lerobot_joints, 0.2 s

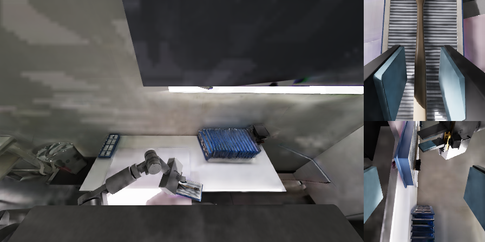R joints 85 -68 -1 66 54 64 52, 190 -153 52, 72 69 -1, 1 0 100, 70. L joints -104 -104 149 -80 -27 78 44, 308 2 51, -13 -48 -86, -97 25 1, 25. Torso joints 14. Base. Camera 72 2 775, 71 0 -70, 0 -100 -1
{"right_j1.pos": 84.6, "right_j2.pos": -67.9, "right_j3.pos": -0.6, "right_j4.pos": 66.3, "right_j5.pos": 53.5, "right_j6.pos": 64.4, "right_j7.pos": 52.0, "right_grip.pos": 85, "left_j1.pos": -104.4, "left_j2.pos": -103.7, "left_j3.pos": 148.7, "left_j4.pos": -80.5, "left_j5.pos": -26.7, "left_j6.pos": 77.9, "left_j7.pos": 44.4, "left_grip.pos": 31, "t1.pos": 13.9, "forward.pos": 0.0, "left.pos": 0.0, "turn_left.pos": 0.0}

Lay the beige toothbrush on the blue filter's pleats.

{"right_j1.pos": 84.6, "right_j2.pos": -67.9, "right_j3.pos": -0.6, "right_j4.pos": 66.3, "right_j5.pos": 53.5, "right_j6.pos": 64.4, "right_j7.pos": 52.0, "right_grip.pos": 85, "left_j1.pos": -104.8, "left_j2.pos": -103.4, "left_j3.pos": 148.7, "left_j4.pos": -81.7, "left_j5.pos": -27.0, "left_j6.pos": 78.9, "left_j7.pos": 43.9, "left_grip.pos": 34, "t1.pos": 13.9, "forward.pos": -0.1, "left.pos": 0.2, "turn_left.pos": 0.0}
